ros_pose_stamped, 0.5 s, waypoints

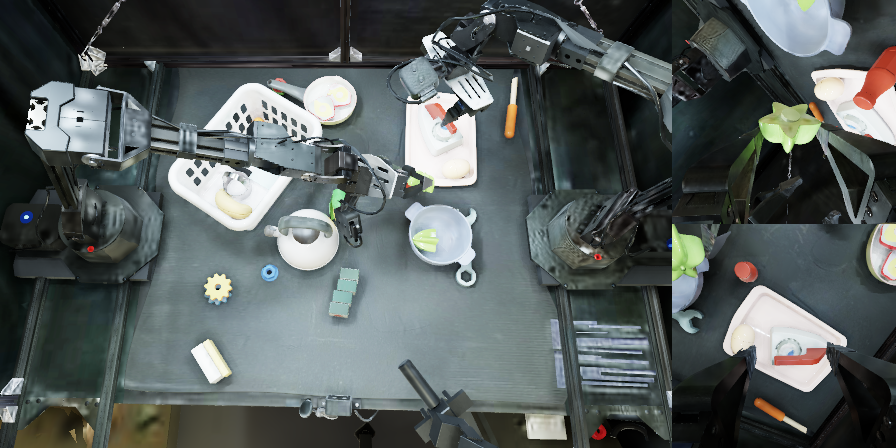R 195 -162 187, -7 23 -97, 86 51 6, 61. L 70 -134 151, 8 -84 -54, 56 49 -67, 45. Camera -279 -2 925, 32 2 -95, 2 -100 -1
right_pose: {position: {x: 0.1950, y: -0.1624, z: 0.1874}, orientation: {x: -0.488, y: -0.864, z: -0.082, w: 0.089}}
right_gripper: {position: 0.0606}
left_pose: {position: {x: 0.0696, y: -0.1336, z: 0.1509}, orientation: {x: 0.238, y: 0.845, z: -0.447, w: 0.174}}
left_gripper: {position: 0.0450}

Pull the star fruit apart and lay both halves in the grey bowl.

right_pose: {position: {x: 0.1952, y: -0.1625, z: 0.1874}, orientation: {x: -0.489, y: -0.864, z: -0.082, w: 0.089}}
right_gripper: {position: 0.0609}
left_pose: {position: {x: 0.0234, y: -0.1919, z: 0.1112}, orientation: {x: 0.483, y: 0.807, z: -0.255, w: 0.223}}
left_gripper: {position: 0.0002}
